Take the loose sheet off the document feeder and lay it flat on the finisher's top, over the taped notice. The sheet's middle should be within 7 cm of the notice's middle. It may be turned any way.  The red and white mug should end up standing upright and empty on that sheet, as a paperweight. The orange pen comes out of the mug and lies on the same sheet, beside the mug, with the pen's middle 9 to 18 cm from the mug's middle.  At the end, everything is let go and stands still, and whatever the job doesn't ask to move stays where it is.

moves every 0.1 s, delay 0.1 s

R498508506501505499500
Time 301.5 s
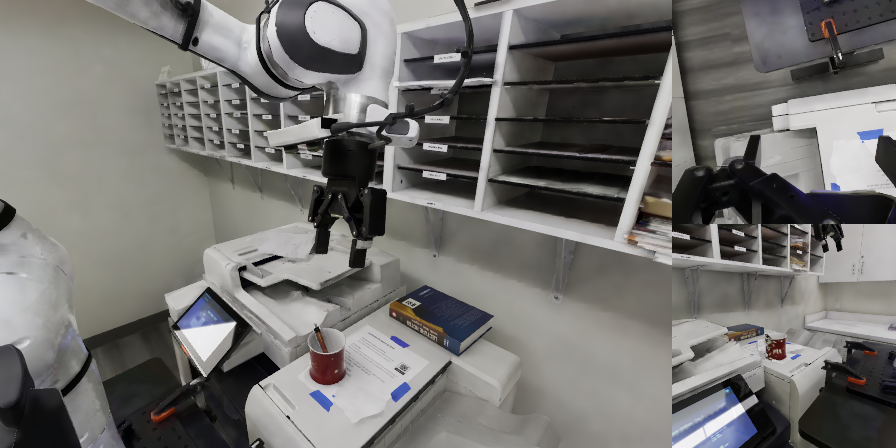C519 R500552352486595473445516582088e405467316

R497517512502509498500
R495529521503516496493
R493538528504520495493
R492534525503518496495
R492535525503519496495
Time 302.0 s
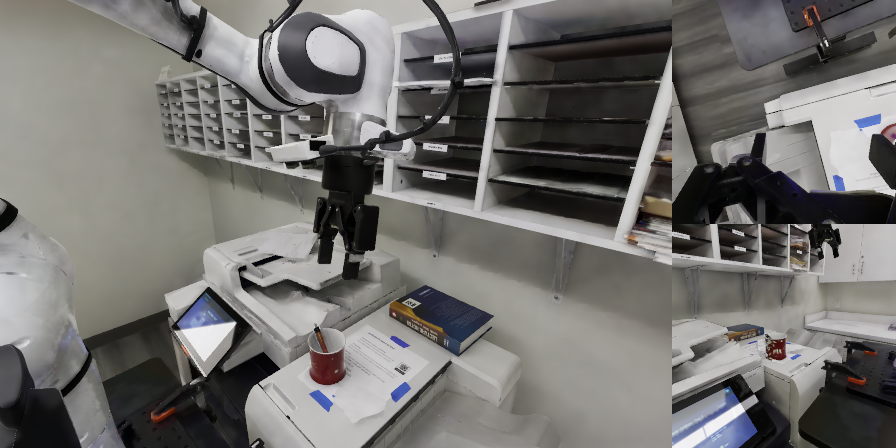C519 R499559357486596477457515589080e406466317

R492535526504520495495
R493530523504518495500
R492533524504519495496
R491535526504521495500
R492531522504519496500
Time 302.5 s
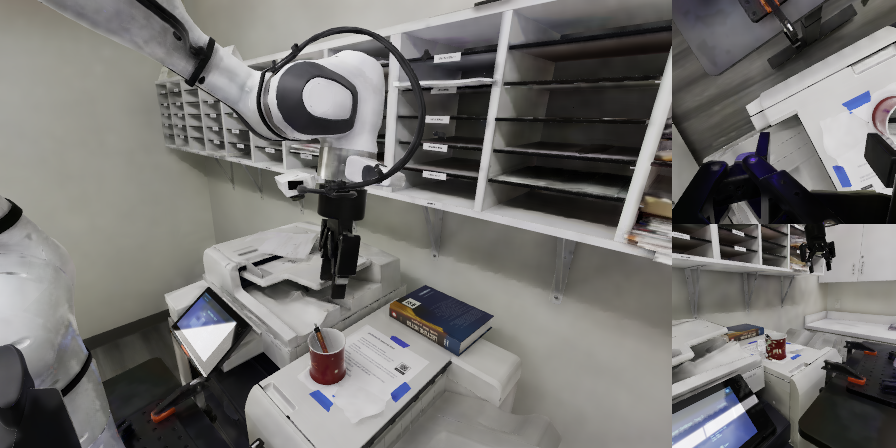C519 R497571366487598483478514596073e408466319

R491533523504520496495
R492535525504521495495
R493530522503518496500
R492533524503519496495
R492535526504521495495
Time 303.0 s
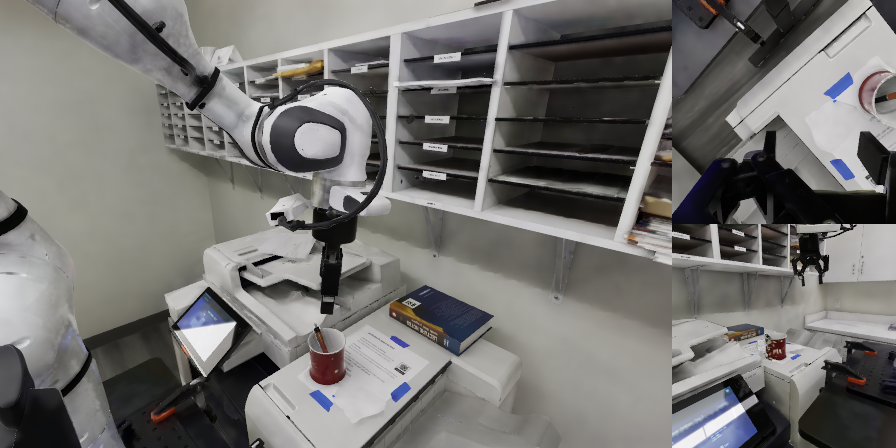C519 R495582373489599489498511599066e411466322

R492531522504519496500
R491534523504520496500
R491535525504521496500
R492530523504518496500
R491533524504519496491
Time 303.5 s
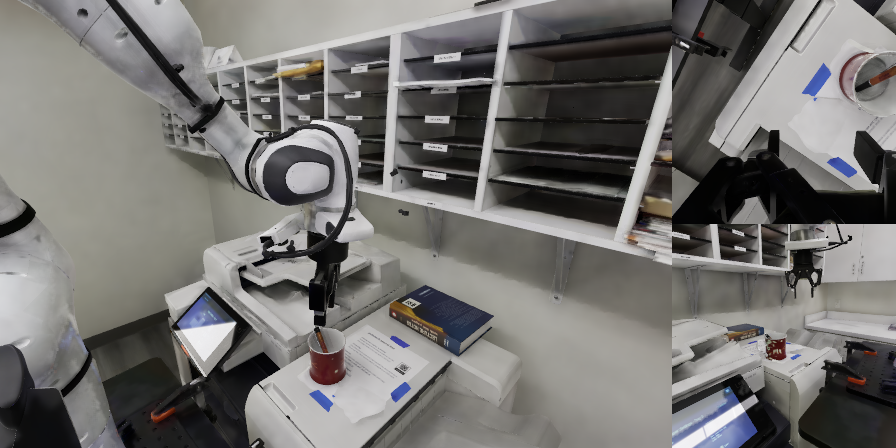C519 R493595383493600496524506597061e415466327

R491535526504521496491
R492530522504519497493
R491533524504520497495
R492534525504521496495
R492531522503518496500
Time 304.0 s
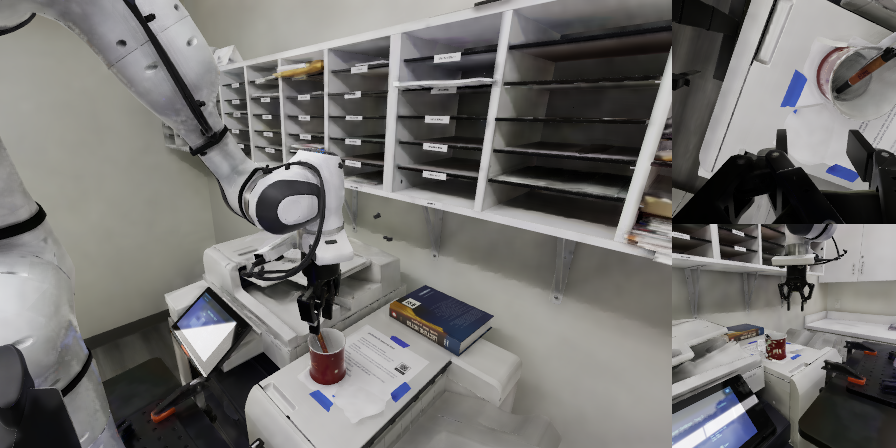C519 R491606391498600501545500589048e421467333

R492530521503517497500
R494527518503515497500
R495523515502514497500
R496520512502512497500
R496516509501510498500
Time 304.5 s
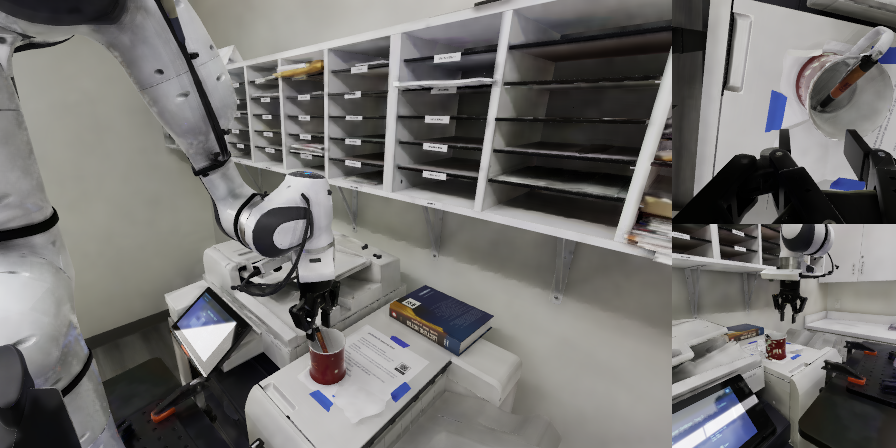C519 R489616399502600505561495579046e428469340

R496513508501508498494
R497510507501507498494
R497509507501506498495
R497509506501506498500
R497509506501506498500
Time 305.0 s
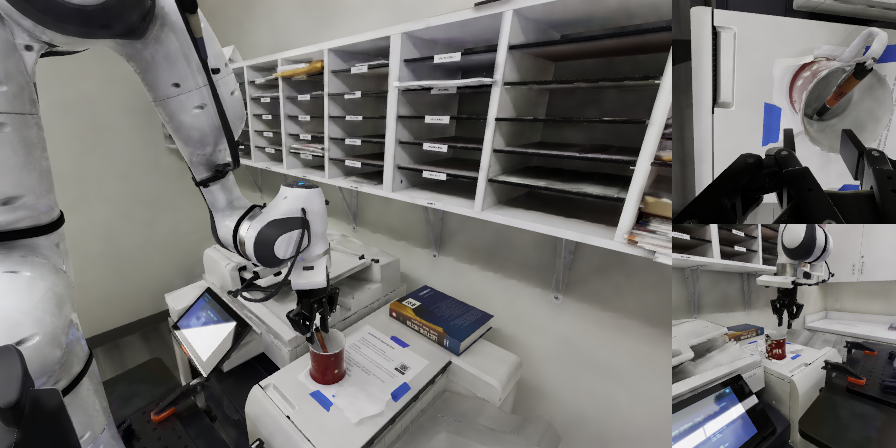C519 R488621402505600506568493573040e432470343

R498508506501505498500
R498506504501504499500
R500504501
R501502500
hold
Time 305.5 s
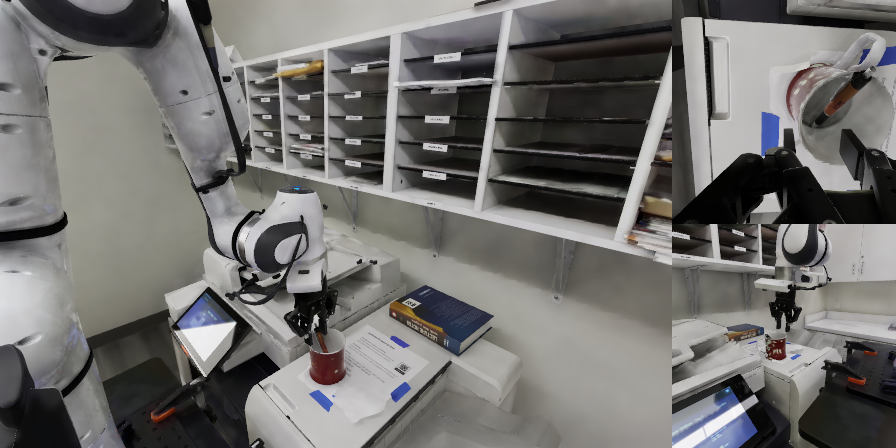C519 R487623404506600506570491571040e434471345

hold
hold
hold
hold
hold
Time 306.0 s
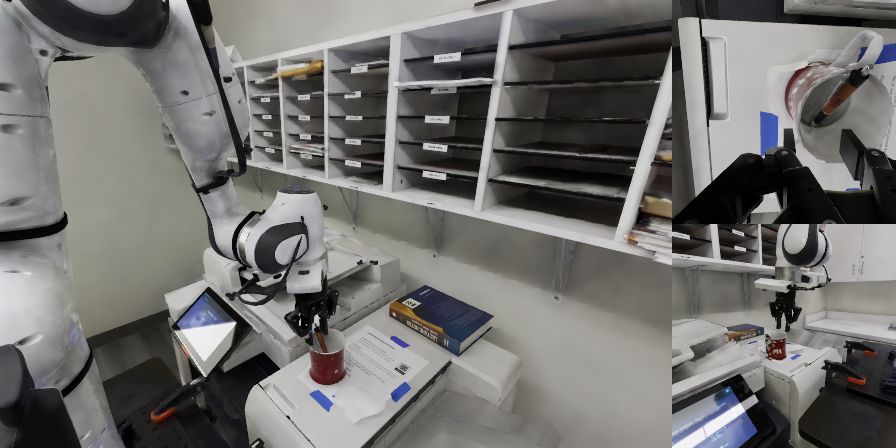C519 R488623404506600507571491570040e434472345

hold
hold
R497508500
R495517500
R495517499
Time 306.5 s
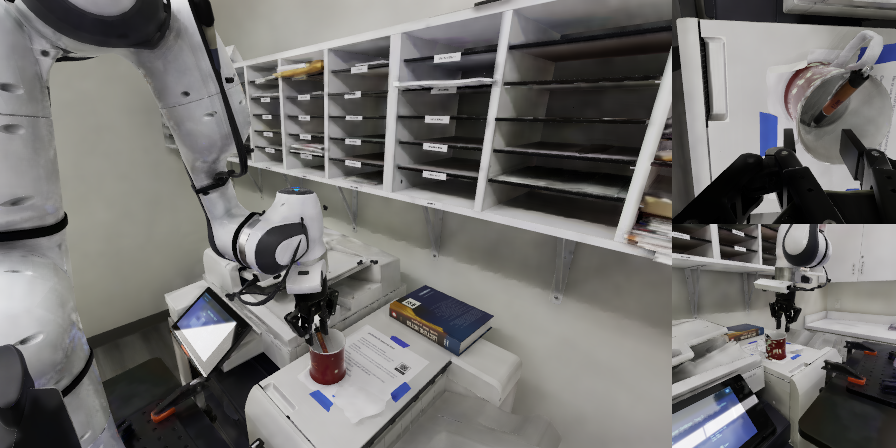C519 R487624404507600507571491569040e435472346

R496521499
R498520499
R499519499
R499516500
R500514501
